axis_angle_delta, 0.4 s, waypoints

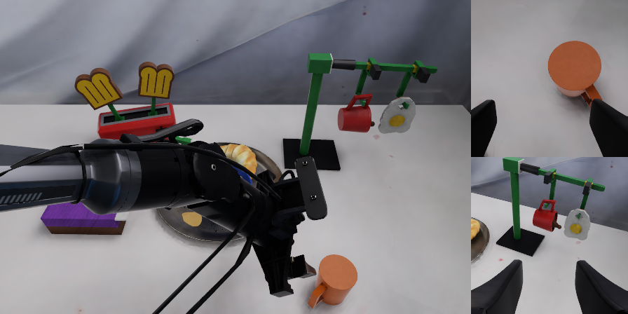R 270 -323 243, 91 24 -33, 28 -96 7, 41. L 261 -94 99, 14 -61 -78, -99 -3 -15, 73. Camera 17 -5 497, 73 0 -68, -1 -100 -1

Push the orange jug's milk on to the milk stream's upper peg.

right position: 0.0 0.0 0.0; rotation: 0.89 -0.04 -0.46 0.3; gripper: 4.2
left position: -2.5 -2.8 0.6; rotation: -0.29 0.95 -0.11 9.2; gripper: 7.4
